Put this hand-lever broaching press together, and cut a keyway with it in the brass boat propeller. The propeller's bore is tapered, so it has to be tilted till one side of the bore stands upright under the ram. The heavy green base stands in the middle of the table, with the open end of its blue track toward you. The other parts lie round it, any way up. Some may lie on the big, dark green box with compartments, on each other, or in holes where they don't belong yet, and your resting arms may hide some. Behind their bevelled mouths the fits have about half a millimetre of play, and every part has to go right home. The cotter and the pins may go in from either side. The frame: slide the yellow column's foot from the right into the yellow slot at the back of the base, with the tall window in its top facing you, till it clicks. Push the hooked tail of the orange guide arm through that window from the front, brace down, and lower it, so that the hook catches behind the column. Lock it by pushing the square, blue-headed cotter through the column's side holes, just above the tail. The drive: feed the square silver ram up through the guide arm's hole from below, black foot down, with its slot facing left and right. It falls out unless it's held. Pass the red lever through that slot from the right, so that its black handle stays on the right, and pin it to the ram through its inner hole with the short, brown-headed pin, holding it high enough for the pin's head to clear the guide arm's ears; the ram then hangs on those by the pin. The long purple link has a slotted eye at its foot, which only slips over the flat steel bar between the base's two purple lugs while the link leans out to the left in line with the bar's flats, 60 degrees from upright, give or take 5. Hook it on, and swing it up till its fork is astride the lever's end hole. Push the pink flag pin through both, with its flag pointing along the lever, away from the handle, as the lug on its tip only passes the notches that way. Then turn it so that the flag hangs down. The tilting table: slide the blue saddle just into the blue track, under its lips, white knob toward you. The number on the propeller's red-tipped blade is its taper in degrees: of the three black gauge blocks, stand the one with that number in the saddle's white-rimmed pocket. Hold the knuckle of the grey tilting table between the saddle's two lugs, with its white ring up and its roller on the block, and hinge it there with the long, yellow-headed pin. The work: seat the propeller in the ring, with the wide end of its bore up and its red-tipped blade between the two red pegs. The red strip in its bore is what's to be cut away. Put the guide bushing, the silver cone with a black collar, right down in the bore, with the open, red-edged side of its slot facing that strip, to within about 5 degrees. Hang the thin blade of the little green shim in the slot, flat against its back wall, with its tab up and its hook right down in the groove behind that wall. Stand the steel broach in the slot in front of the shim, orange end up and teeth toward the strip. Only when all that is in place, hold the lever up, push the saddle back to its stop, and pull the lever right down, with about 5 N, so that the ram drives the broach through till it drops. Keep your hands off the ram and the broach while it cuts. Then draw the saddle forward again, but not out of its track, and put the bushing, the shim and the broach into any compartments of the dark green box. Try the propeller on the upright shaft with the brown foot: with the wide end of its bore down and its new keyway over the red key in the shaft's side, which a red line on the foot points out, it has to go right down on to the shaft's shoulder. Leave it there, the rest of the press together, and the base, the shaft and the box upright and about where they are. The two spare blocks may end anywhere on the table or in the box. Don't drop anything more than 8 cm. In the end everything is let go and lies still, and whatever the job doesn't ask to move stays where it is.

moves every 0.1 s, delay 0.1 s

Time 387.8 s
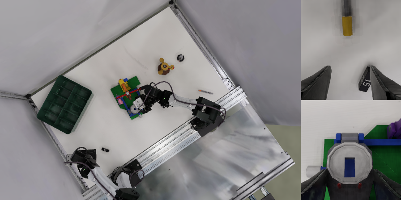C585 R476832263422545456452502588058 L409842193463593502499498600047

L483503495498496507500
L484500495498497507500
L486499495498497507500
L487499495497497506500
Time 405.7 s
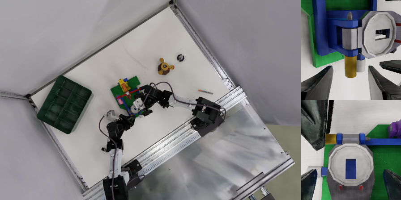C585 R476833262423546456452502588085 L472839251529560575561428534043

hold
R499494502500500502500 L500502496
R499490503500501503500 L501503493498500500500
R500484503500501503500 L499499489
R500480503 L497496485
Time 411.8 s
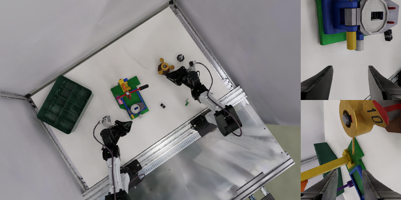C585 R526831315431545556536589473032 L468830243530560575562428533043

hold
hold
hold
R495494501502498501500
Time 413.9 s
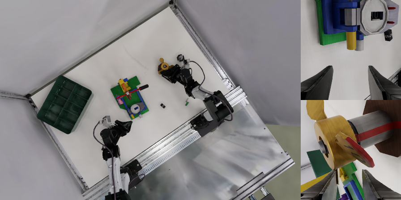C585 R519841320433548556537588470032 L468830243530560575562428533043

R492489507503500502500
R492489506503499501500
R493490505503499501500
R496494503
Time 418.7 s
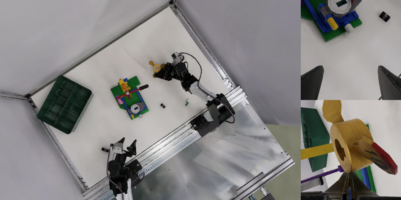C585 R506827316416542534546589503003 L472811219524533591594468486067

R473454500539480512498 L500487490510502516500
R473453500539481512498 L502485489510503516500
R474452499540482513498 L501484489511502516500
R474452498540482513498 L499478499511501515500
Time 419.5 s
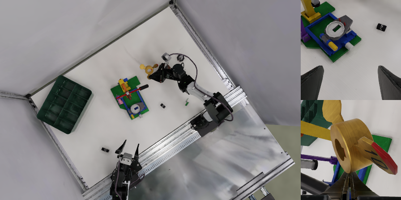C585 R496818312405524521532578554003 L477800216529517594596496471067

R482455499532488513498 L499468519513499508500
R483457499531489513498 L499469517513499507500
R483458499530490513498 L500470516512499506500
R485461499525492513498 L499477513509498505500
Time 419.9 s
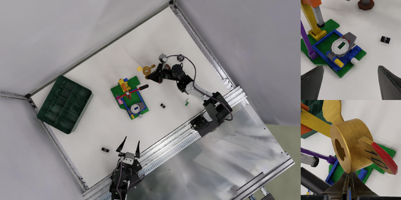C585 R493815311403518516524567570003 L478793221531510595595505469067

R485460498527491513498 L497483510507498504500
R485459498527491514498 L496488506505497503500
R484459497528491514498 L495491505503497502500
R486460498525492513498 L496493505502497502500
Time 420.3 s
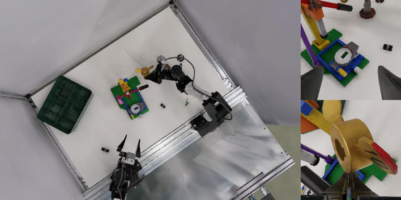C585 R491812309402514512518558580003 L479790222531506595595509469067

R487460498524493513498 L496494504502498502500
R487459499525493514498 L497496504
R487459498526493514498 L498498502
R486459497526493514498 L499499501
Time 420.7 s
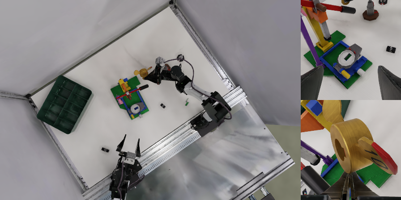C585 R490810308401510508512549586003 L478789223529505595595511470067

R488461498522494513498
R490463499518496512498
R492466501515497512498
R493468501514498511498
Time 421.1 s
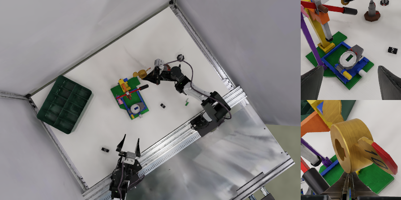C585 R488808307400507505507541591003 L478788224529505596595512471067

R493468501513498511498
R493469501512498510498
R494471501511498510498
R495474501509498509498
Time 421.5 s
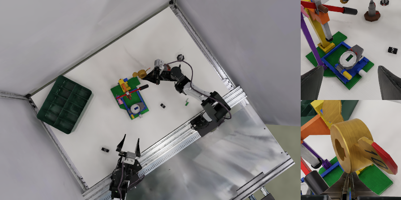C585 R487806307400504504505537593003 L478788224529505596595512471067

R497481501507499507498
R499488501505500504498
R500493501503500502498
R500497501
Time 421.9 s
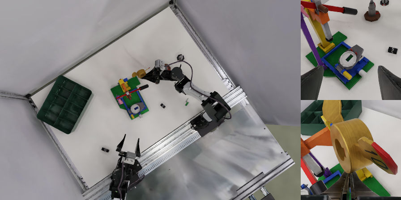C585 R486801307400498502501531595003 L478788224529505596595512471067

hold
hold
hold
R498496498506499502498
R495492494514496504498
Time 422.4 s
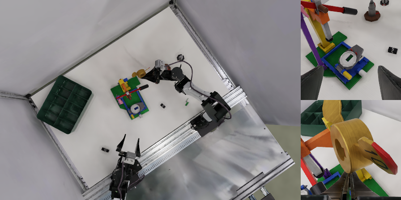C585 R486800307400497502501530595003 L478788224529505596595512471067

R492488491521494505498
R490486489525493506498
R490486489526493507498
R490487489527493508498
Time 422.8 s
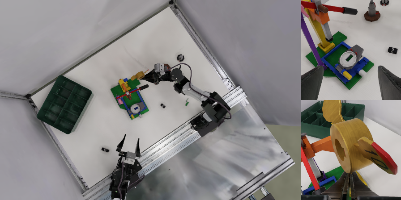C585 R484796304400492495494512599003 L478788224529505596595512471067

R491490490527494508498
R491491490526494508498
R492490489526495508498
R493489488526495508498
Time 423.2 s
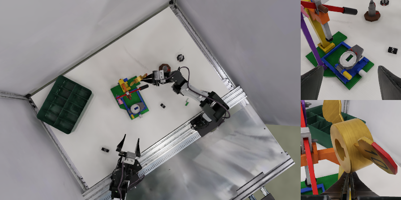C585 R482791299402486485487485598003 L478788224529505596595512471067

R493489488526496509498
R493490488525496509498
R493492489525497509498
R493494489524497509498
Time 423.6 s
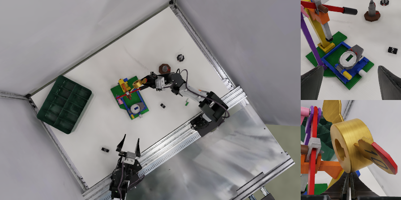C585 R480785294405481475485458589003 L478788224529505596595512471067

R494494489524497509498
R494494489523497510498
R495494488523498510498
R495495488522498510498
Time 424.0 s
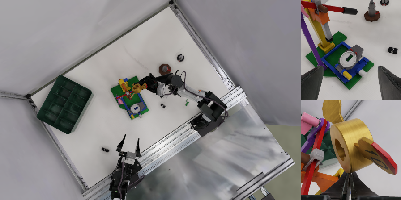C585 R479781289409477465487434574003 L478788224529505596595512471067

R496496487521499510498
R495496488521499510498
R494500486520499510498
R493503484520499510498
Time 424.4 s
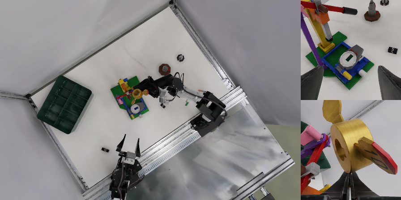C585 R479776283414475455495416555003 L478788224529505596595512471067

R489515477518498506498
R486525471517498502498
R487526479511499498498
R488532477510499497498
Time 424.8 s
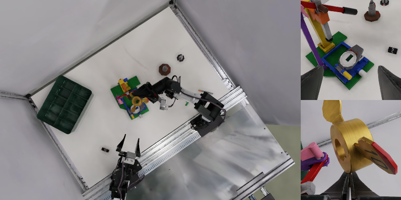C585 R478775273421476444505406533003 L478788224529505596595512471067

R489536476510499496498
R490536482507500495498
R491537474508498495498
R492536471510498496498
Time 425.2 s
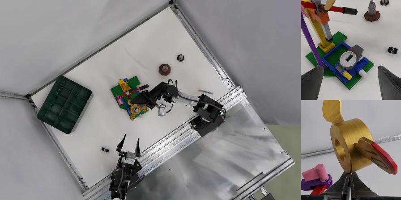C585 R476777263425480437512402517003 L478788224529505596595512471067

R493536466512497498498
R495535463513496499498
R497532475509498497498
R498529481507499497498
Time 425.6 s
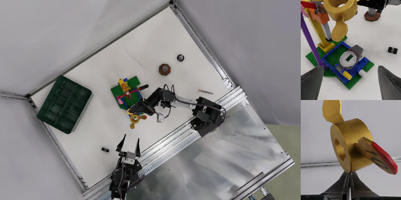C585 R475781251432485429520402501003 L478788224529505596595512471067

R499528485506500496498
R500527485505499495498
R500527486503499494498
R499524490502500494498
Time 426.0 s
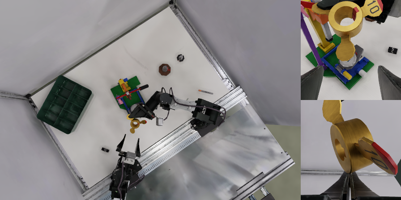C585 R475782245435488425528404492003 L478788224529505596595512471067

R498522492501501494498
R497521493500501493498
R496521494500501493498
R495520495499501493498
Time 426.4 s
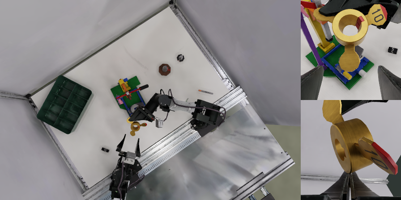C585 R475783241438489423533407487003 L478788224529505596595512471067

R494519495500502494498
R494519497498502492498
R493519500497502491498
R493519504496503490498
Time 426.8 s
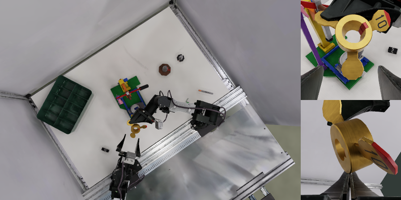C585 R476783239439489421537409484003 L478788224529505596595512471067

R493520506496503489498
R493519506496504489498
R493520506496503489498
R493518506496503490498
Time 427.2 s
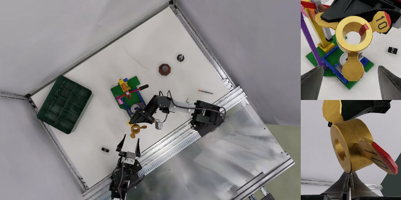C585 R475783238439490421536408484003 L478788224529505596595512471067

R495515505496503492498
R496513505497503494498
R498510503498502495498
R499509502498501496498
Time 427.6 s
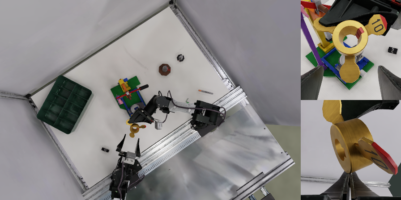C585 R474785239437491423531406485003 L478788224529505596595512471067

R500506501
R501503500
hold
hold
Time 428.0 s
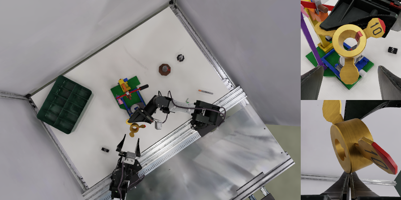C585 R474787240436492424528405486003 L478788224529505596595512471067

R501498499
R501497499
R501497499
R501497499 L500504501498500499500
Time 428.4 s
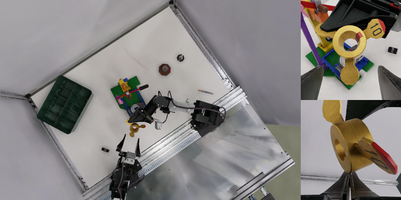C585 R474788240436492424527405487003 L478788224529505596595512471067

R501498499 L501509501497500498500
L502511510497500497500
L503511517496501497500
L503510518497501497500
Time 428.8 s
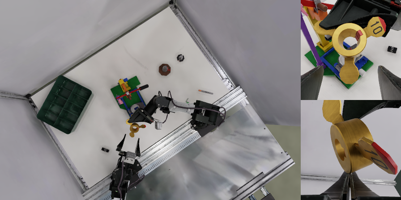C585 R474787240436492424528405487003 L478790224529507596595510471067

L504503519
L505495515504502498500
L506490514506502498500
L506491511505502499500
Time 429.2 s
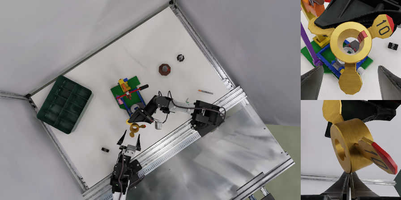C585 R474787240436492424528405487003 L478793230529512595595508470067

L506491509505502499500
L505490509505501499500
L505489509506501499500
L505488510506501499500
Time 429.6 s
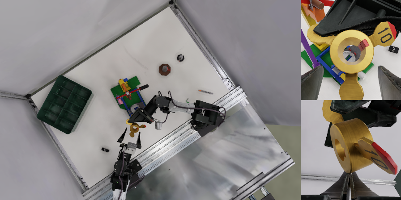C585 R474787240436492424528405487003 L479793232529511595595508470067

L504487510506501499500
L503488507506500499500
L502487504506500499500
L502487502506500499500
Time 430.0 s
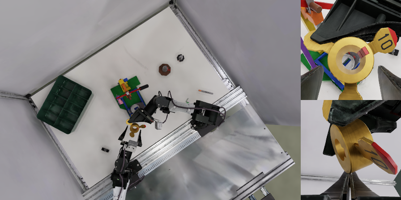C585 R474787240436492424528405487003 L480793235530511595595508469067

L501488501505500499500
L501488501505500499500
L501489501505500499500
L501489501505500500500
